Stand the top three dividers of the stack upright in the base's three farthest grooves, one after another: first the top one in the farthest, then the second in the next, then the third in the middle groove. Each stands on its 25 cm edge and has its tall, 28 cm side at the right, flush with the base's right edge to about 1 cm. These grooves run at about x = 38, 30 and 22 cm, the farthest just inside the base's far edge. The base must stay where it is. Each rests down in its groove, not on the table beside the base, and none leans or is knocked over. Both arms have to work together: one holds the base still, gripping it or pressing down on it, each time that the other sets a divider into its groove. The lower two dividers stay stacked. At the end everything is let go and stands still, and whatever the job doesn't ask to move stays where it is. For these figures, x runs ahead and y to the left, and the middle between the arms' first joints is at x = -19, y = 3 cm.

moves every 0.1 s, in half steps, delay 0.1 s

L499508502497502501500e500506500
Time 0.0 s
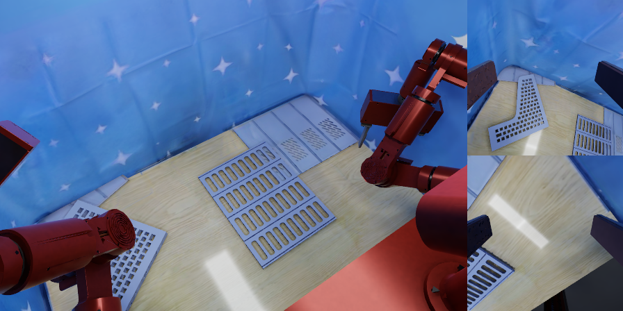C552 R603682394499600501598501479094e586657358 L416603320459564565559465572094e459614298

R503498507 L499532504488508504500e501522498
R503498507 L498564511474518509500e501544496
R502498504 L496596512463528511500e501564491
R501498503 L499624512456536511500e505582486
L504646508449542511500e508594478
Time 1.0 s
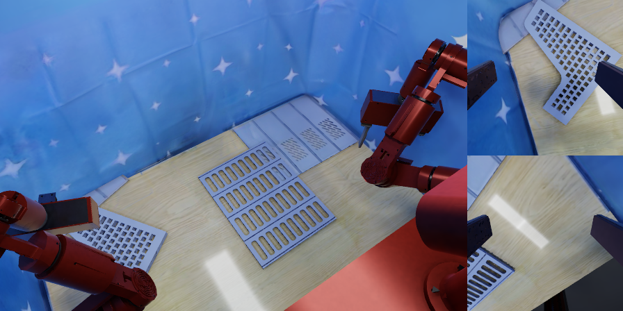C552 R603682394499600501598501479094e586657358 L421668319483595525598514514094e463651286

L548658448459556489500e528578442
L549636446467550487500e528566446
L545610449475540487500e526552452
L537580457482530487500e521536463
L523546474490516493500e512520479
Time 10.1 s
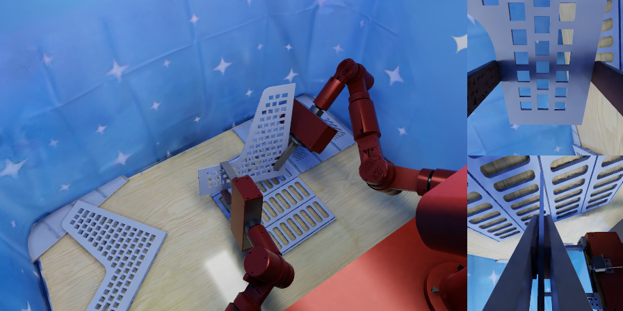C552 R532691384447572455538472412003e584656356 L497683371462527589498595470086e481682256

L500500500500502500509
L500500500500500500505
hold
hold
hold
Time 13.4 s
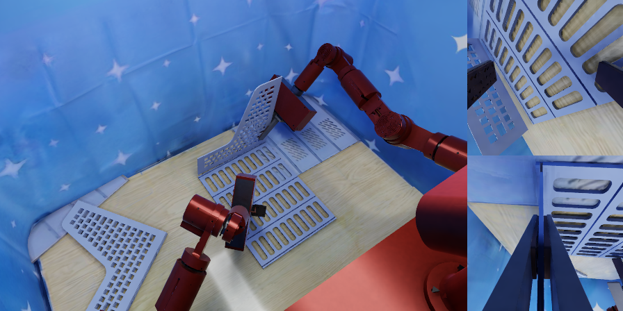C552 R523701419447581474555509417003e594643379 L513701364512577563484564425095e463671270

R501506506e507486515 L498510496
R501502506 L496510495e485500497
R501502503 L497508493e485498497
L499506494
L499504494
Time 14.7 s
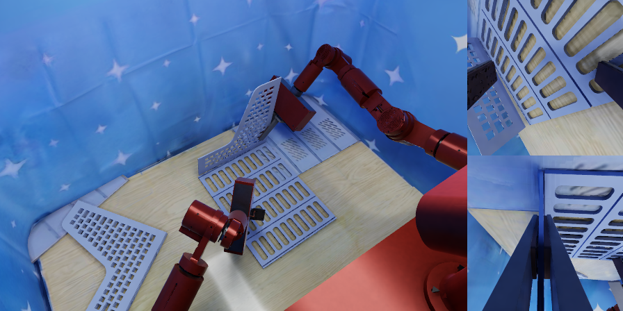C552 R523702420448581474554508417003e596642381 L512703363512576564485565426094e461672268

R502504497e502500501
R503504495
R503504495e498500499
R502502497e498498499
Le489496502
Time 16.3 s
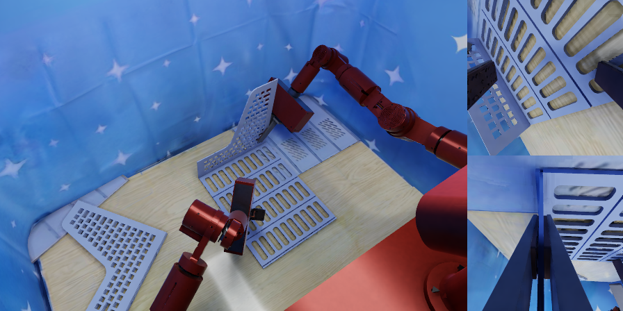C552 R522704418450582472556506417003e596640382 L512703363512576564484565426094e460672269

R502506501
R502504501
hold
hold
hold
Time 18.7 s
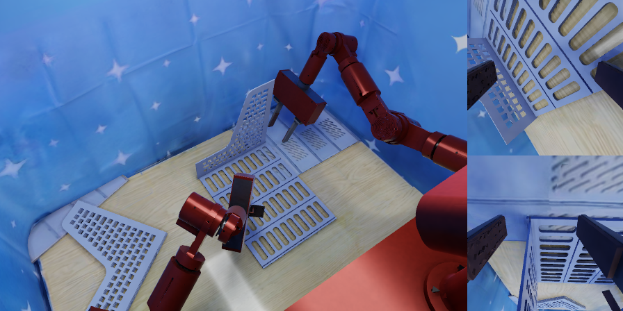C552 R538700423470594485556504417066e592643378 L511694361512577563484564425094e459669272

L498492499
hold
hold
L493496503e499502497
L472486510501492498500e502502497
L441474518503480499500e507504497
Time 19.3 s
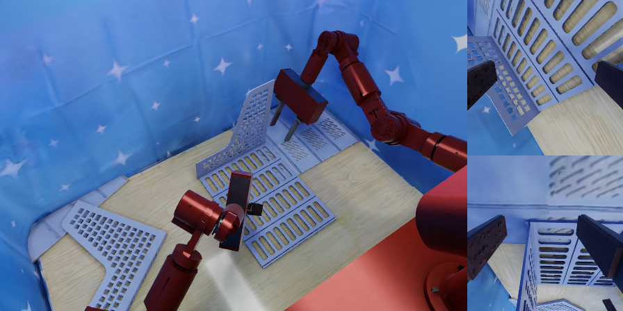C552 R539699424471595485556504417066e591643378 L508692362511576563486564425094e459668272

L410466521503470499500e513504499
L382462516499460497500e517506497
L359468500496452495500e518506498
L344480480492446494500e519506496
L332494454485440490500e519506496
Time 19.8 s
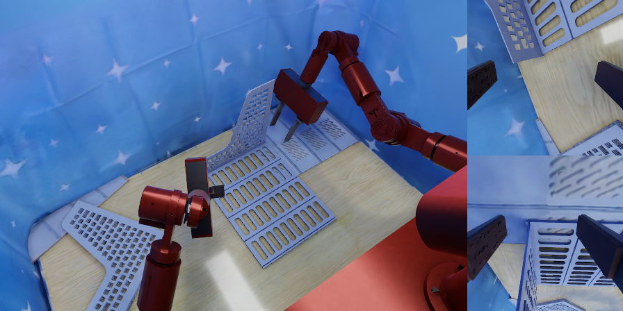C552 R539699424471595485556504417066e591643378 L474684363487578561517563424094e463670271

L337512426480438484500e519506496
L351532402476436479500e519506494
L372548380474436475500e517506493
L402558364471440472500e516506491
L433562361468444468500e513504495
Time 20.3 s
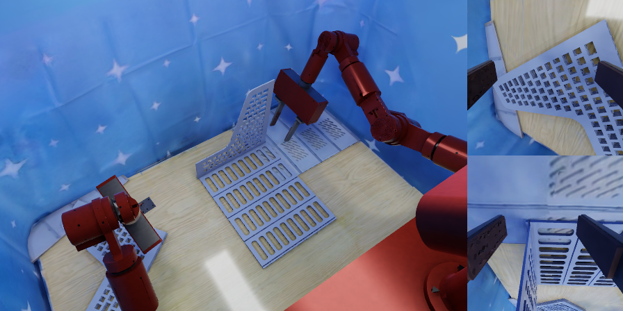C552 R539699424471595485556504417066e591643378 L437692336477593530569537438094e467671270

L463560367469450467500e512502496
L484552379473456469500e511504495
L499542402478466472500e508504496
L506528429485476480500e505502496
L507516459491486489500e502502497
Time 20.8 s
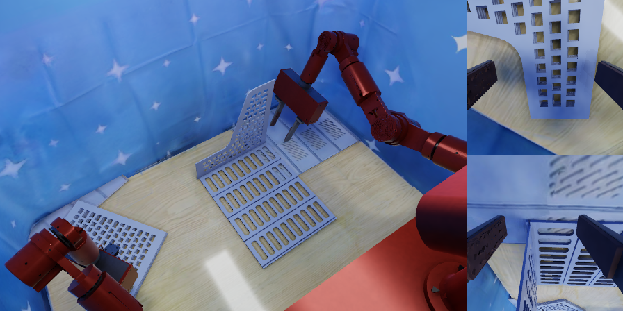C552 R539699424471595485556504417066e591643378 L432704307496600503593505464094e470671269

L503506485496494495500e501500498
hold
hold
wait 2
L502516497501500503500
L505530493
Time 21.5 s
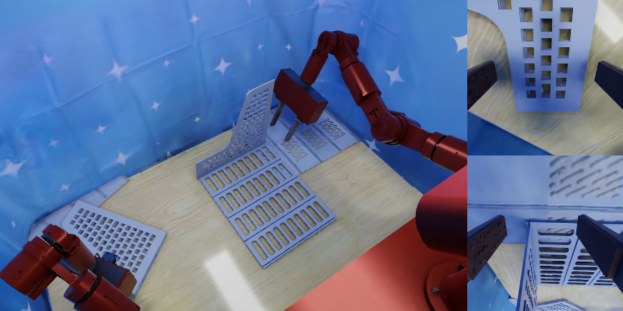C552 R539699424471595485556504417066e591643378 L433706305498600501594502466094e470672268

L505526496
L503516499
L500510500e488512482
L500508500e482512480
L498504499
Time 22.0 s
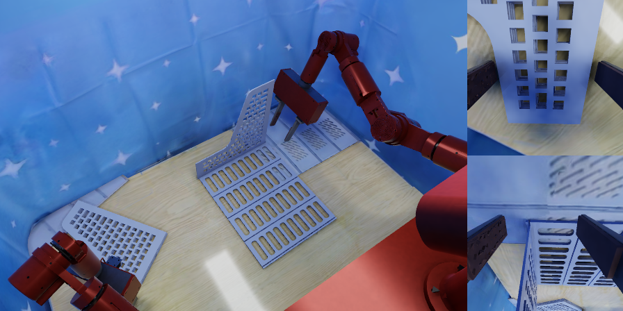C552 R539699424471595485556504417066e591643378 L433711305497600502594503466094e471674265

hold
hold
hold
L500500500502500501472
L500500500502500501472
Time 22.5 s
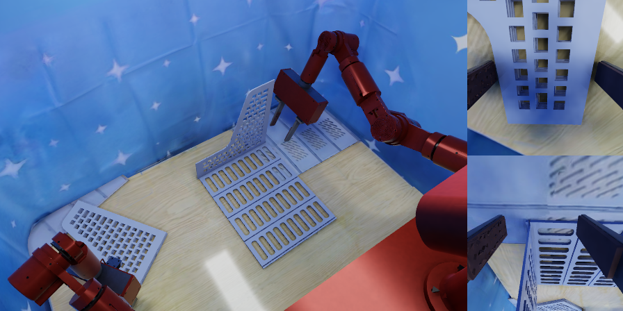C552 R539699424471595485556504417066e591643378 L433711305497600502594503466086e470675264

L498500499500500500481
L500500500500500500481
L500500500502500501481
hold
hold
hold
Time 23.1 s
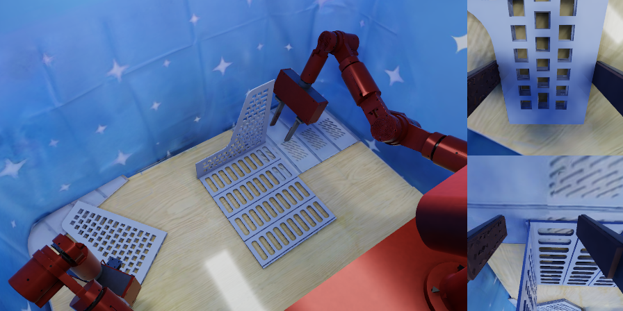C552 R539699424471595485556504417066e591643378 L434711305497600502594504466086e471675264

hold
L500500500500500500514
L500500500500500500509
L500500500500500500505
hold
hold
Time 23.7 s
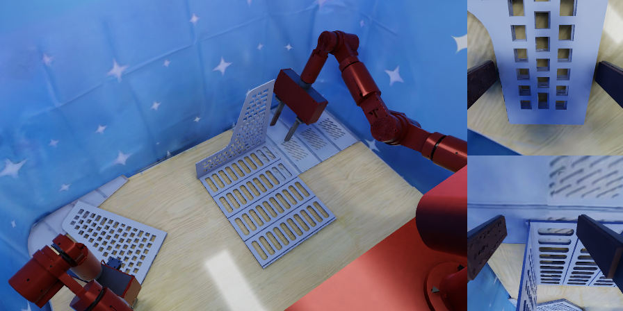C552 R539699424471595485556504417066e591643378 L434711304497600502594503466095e471675264

hold
L500498500
L500496500
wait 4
L500498500
L500496500
L500496500
hold
hold
hold
L499502502501500503500
L499504502
hold
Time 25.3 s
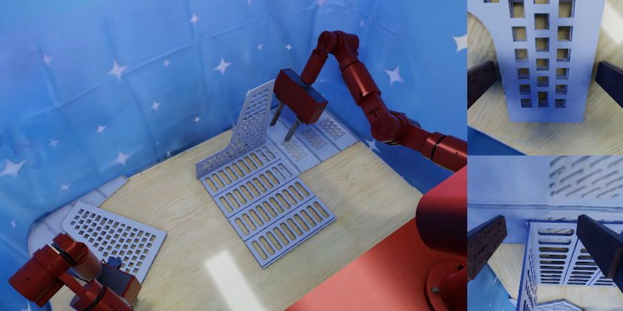C552 R539699424471595485556504417066e591643378 L434710305496600502594504466095e471675264

hold
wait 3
L500504500
hold
hold
hold
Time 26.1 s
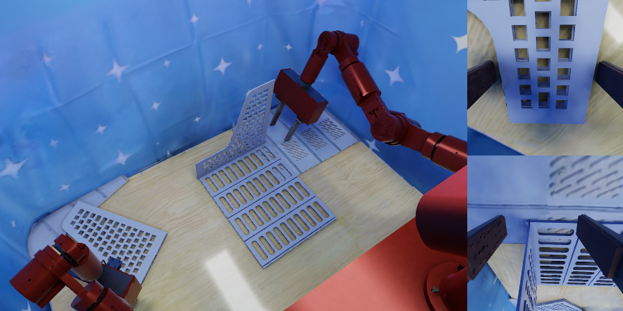C552 R539699424471595485556504417066e591643377 L433711305496600502594505466095e471676263

hold
L500500500500500500471
L500500500500500500471
L500500500500500500481
L500500500500500500481
L500500500500500500481
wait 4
R508500488497500501500 L498480492503500509490
R514498476494502501500 L497460486506498519490
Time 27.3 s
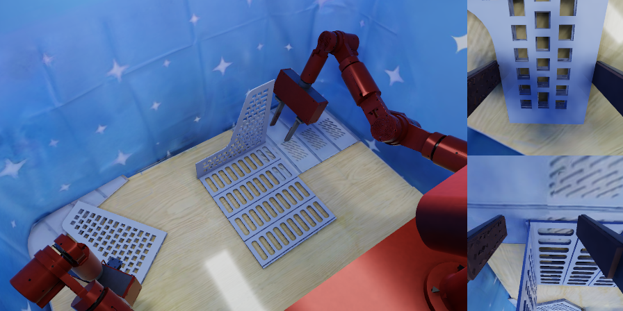C552 R540699423471594485556504417066e592645376 L433709304493600504594508466086e472676263

R525498461493504503500 L507448497511500527490
R530496450493504503500 L515442513515504535490
R531496441489506505500 L534446546518514537490e522514482
R529496437488508506500 L548454572520520538490e520512482
R515492433484510506500 L551458581519522540490
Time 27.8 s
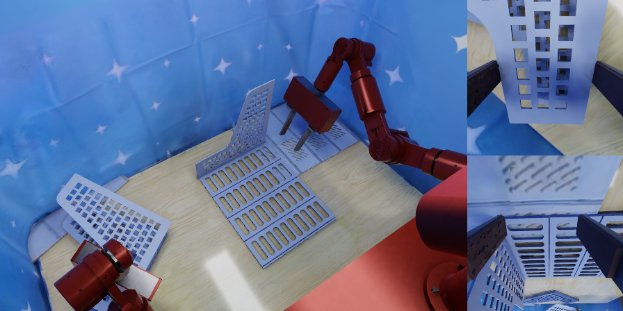C552 R547698410467592479552499414066e592654369 L439695312464591519583541463086e478679259

R500488430480512508500 L550458583519520540490
R485486434479512510500 L551456584522520539490
R477484438478514511500 L552456582522520539490e491506496
R474484439478514511500 L555462579521524536490e475506497
R474484439476514510500e498518472 L554468576519528535490
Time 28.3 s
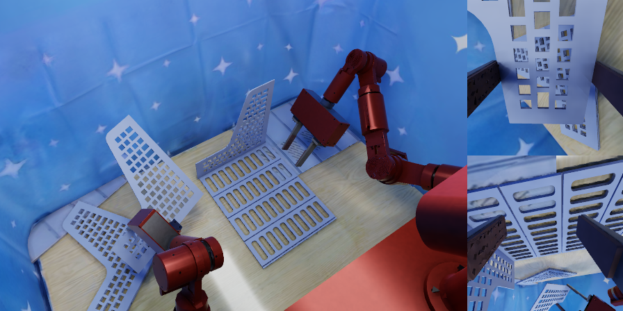C552 R544695394457584468542488410066e590659361 L453685332443570542558571460086e482681257

R478486448480510508500e501518477 L560478571520530531490
R484490460485508507500 L565486567520534528490
R489492470489508505500 L567494561516538526490e465510481
R492494477492504504500 L568498557516538523490e456508482
R495498489 L565498557517538524490
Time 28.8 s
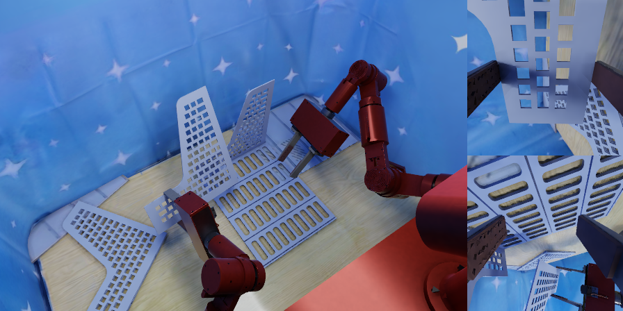C552 R539691383448576460535476409066e589662355 L471681351447543573521590463086e476683252

Re515512506 L568498557517540524490
Re520512509 L579502557515534520490
L591504558513530516490
L589504544508518510490e551500506
L576506531502504504490e579500506
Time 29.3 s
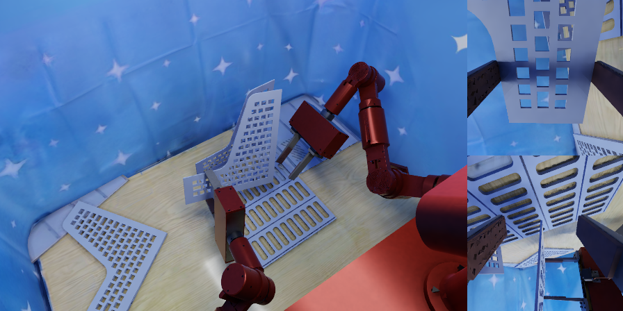C552 R539691382448575459535476410066e591664355 L492682366464525590495596472086e473683252

L561508520
Re517510507 L543504515
Re516510509 L520502506
L506500502e513502492
Le508504491
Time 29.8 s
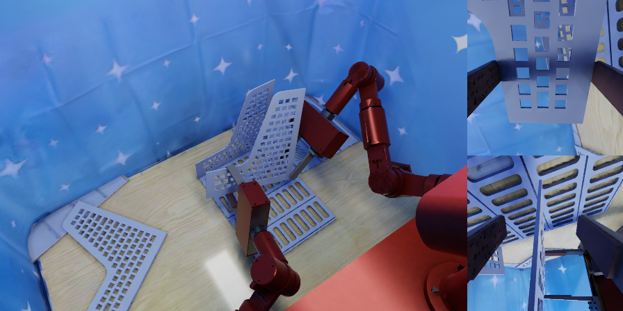C552 R539691382448575460535476410066e592664356 L501683369464525590495596472086e483683253

hold
hold
hold
hold
hold
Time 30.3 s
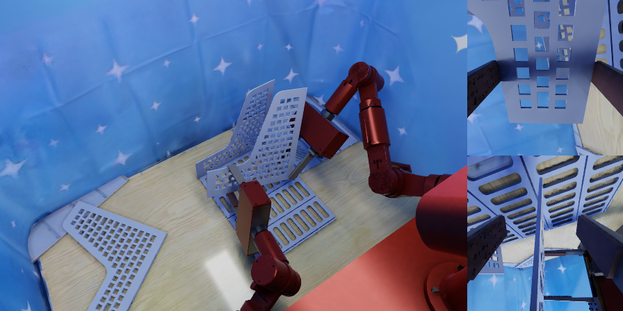C552 R538691381447575459536476410066e592665356 L502683369464525590495596472086e484683253

R502504501498500499460
R503510499497500498460
R503510499497500501460
R502508501497500501468
R502504501498500499480
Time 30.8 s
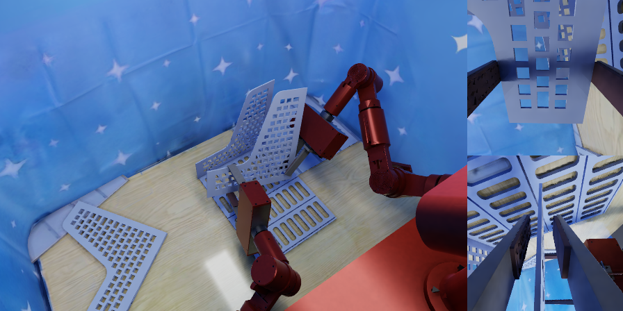C552 R539693381448574458536474410003e593665356 L502683369464525590495596472086e484683253

Re510504507
Re511506505
hold
hold
hold
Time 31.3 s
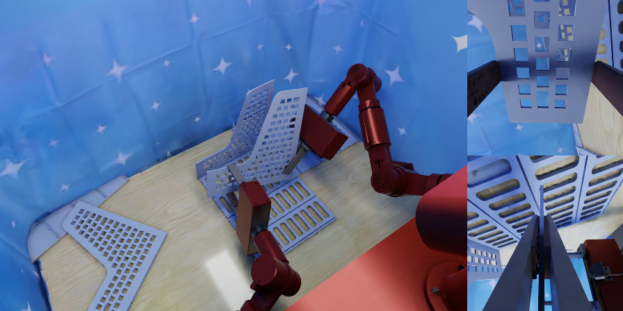C552 R539693381448574457536474411003e594665357 L502683369464525590495596472086e484683253

hold
hold
hold
hold
L500500500500500500514
L500500500500500500509
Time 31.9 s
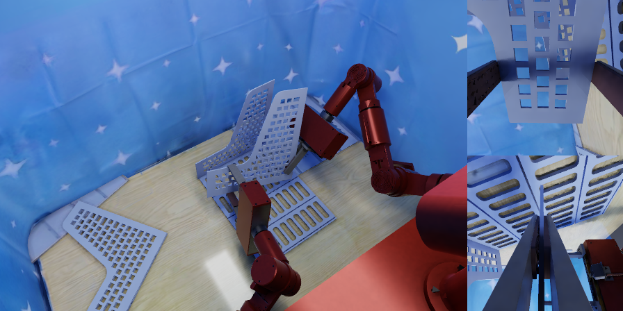C552 R539693381448574457535473410003e594665357 L502683369464525590495596472089e484683253

L500500500500500500505
hold
hold
hold
L509496480500502500500
L516492460498504499500
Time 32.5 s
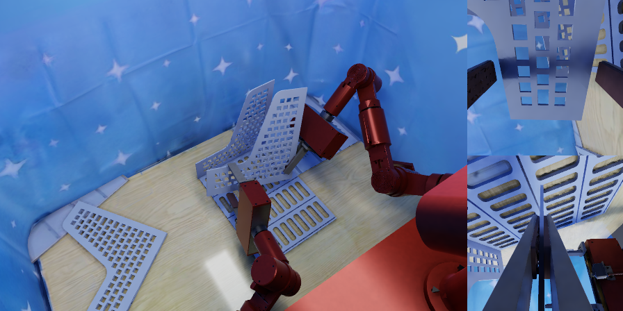C552 R539693381448574458535473410003e594666357 L502682368465524590496596473095e483684251

L521508463490518493500
L521522473484532489500e458516462
R498502513506496502499 L517528475480538486500e440512468
R496504527512492504498e515498520 L521532473479540485500
R495508545519488504498e518494530 L522532472475538487500
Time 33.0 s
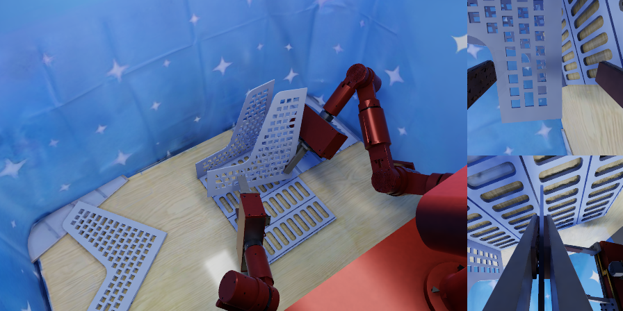C552 R539694384448575459538477410003e595665359 L509688359493541591495591459095e474685246

R495510557527484504498 L528534471472538488500
R493510566529484503498 L539536468465528495500
R491510569530482506499 L543540466456520504500
R493512559525484505499 L547530471462516505500
R496514548522488503498 L539526476468512507500
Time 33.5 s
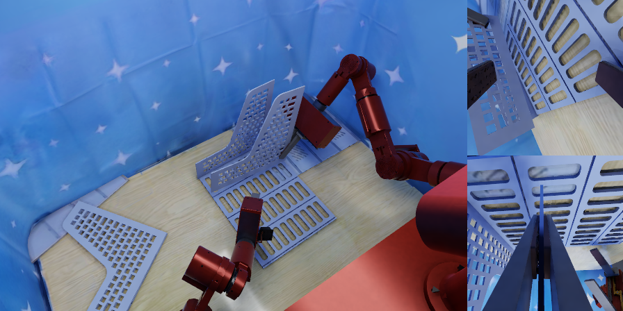C552 R536697400450582471552502415003e598662366 L518698351515568572485573434095e465681255

R498520528512494501499 L529516483478508504500
R499524509 L520512489483506503500
R500516500 L509506494492502502500
R500504500
hold
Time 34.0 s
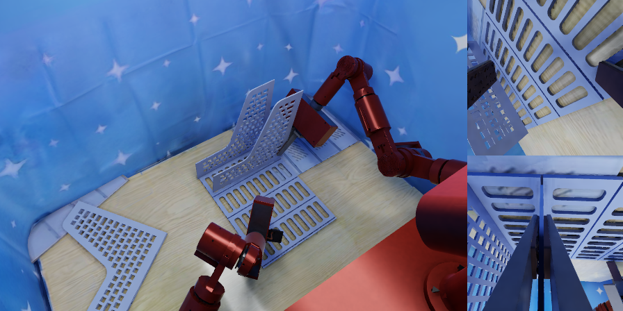C552 R536701403451583474555506417003e600662367 L523700348515577562480564426095e469678262

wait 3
R500502500 L501504503
R500504500 L501510503
R499508502 L501510503
R499508502 L502510504
R499508502503500499498 L499510502
R499508502 L497510498
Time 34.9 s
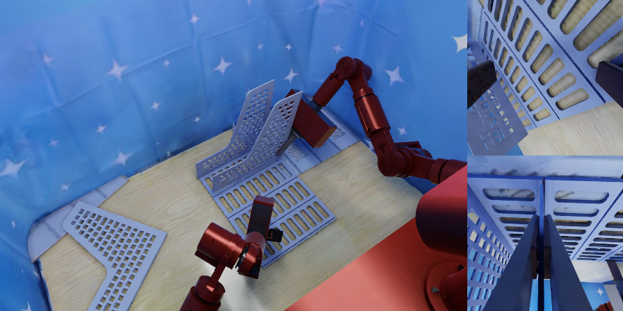C552 R536702404451583474555507417003e600662367 L523702349516577562480564426095e469678262

R499506502 L496510495e485500497
L497508493e484500499
L497508493
L496508495
L496506495
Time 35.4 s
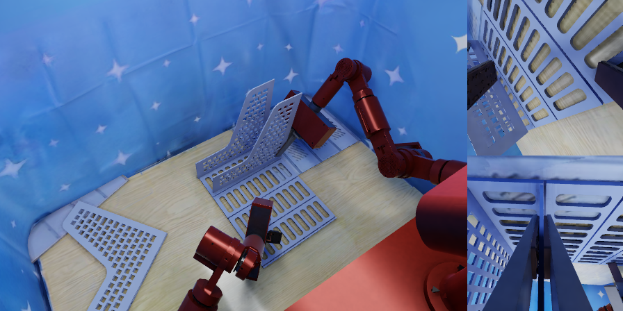C552 R536703404451583475555508417003e600663367 L522703349516576563481566427093e467678261

L498504496
L498504499
L498504499
L499504497
L498504499
L497504498
L499502497
R501506498 L499504497
R502510497 L499504497
R502510497
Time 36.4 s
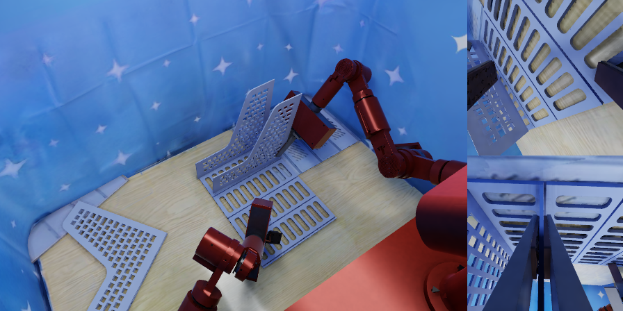C552 R536704404451584475555507417003e600663367 L522703349516575564481566427093e467679260

R501508498 L497504498
R501504498 L497504498
R502502497 L498504499
R503502495 L499504497
R502502497 L499504497
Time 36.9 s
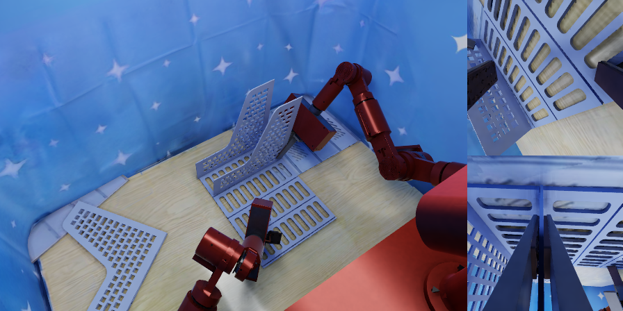C552 R536705404451583476555508417003e601664366 L522703349516575564481566427093e467679260

L498504499
L498504499
L499504497
L499504497
L498504499
L498504499
L498502496
L498502496
L498504499
R498498499498500496498 L498504499
R497498498496500495499 L498504499
R497500498496500495498 L498504499
R497502501497500493498 L499504497
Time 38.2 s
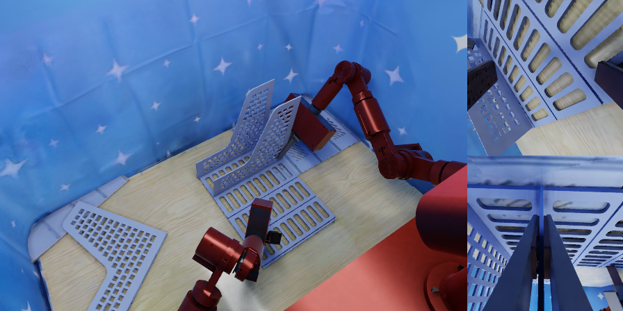C552 R536705404453584474555505417003e600663367 L522703348516576563481566427093e467679260

R497504501498500492498 L499504497
R499506502500500493498
R499506502
R502508501499500494498
R502506501
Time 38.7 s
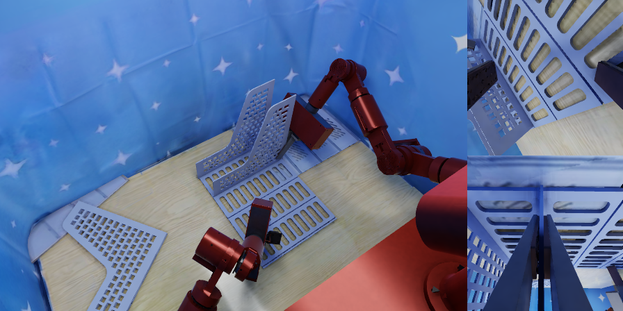C552 R536705404456586473555502417003e599661368 L522703348516576563481566427093e467679260

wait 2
L498504499
hold
L499504497
L498504499
L498504499
R502502501501500498540
R502502501501500498540 L498502499
R500500500500500500540 L499502497
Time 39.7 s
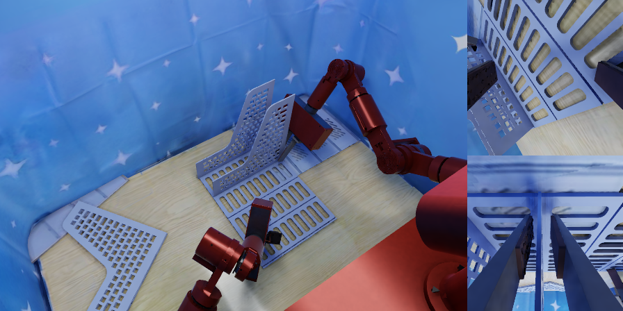C552 R537707404458587473555501416035e599661369 L522703348516576563481565427093e467679260

R500500500500500500530 L499504497
R499500502500500500515 L498504499
L498504499
L499504497
L498504499
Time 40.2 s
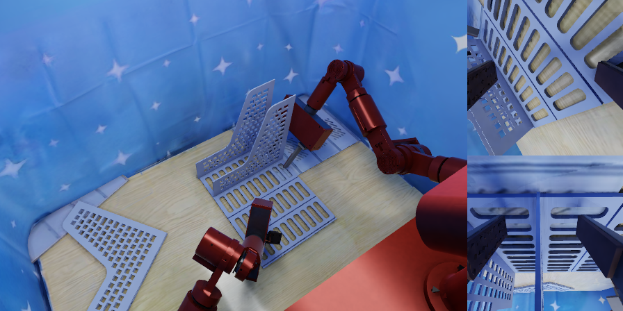C552 R537707403458587473555500417065e599661368 L522703348516576563481565427093e467678260

L498504499
R511496502503500495500
R523492506507500490500 L499504497
R536486511510500485500 L502496504
R547482513513500482500 L505488511
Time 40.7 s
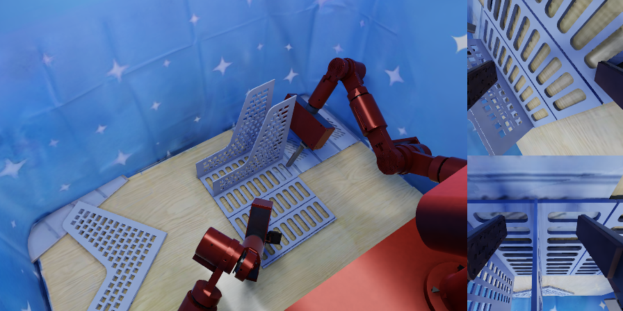C552 R541706404464590477555501417065e599661369 L522703349516576563481565426093e467678261

R545482512511500481500 L497474501
R541486511510500482500 L491462489
R530490509509500487500 L489458488
R523492506506500492500 L487460486
R511496502 L493476493
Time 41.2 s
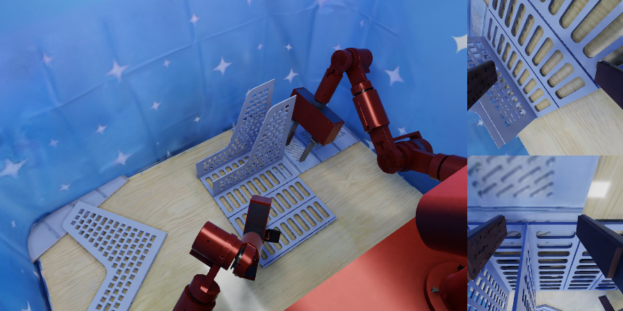C552 R550702406476596484556500417065e599661369 L520695346515577562480564425093e466676264

L499494497
hold
Le492496504
L491496506500496500500e502500501
L464488517500488500500e508502498
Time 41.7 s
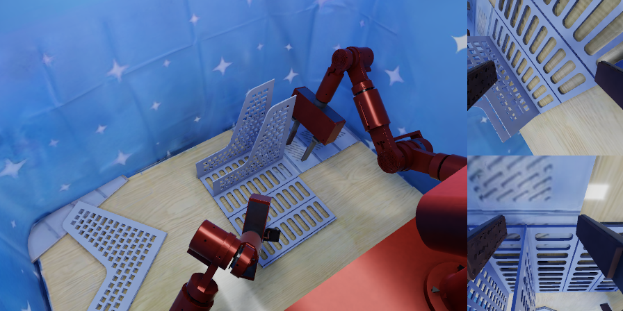C552 R550702406477596484556500417065e600661370 L519694346515577562481564426093e466675265

L431482525500476500500e506500499
L398476532500466500500e503498502
L369474528497456498500e505498503
L343480516493448495500e508496503
L327488497488440492500e508496503
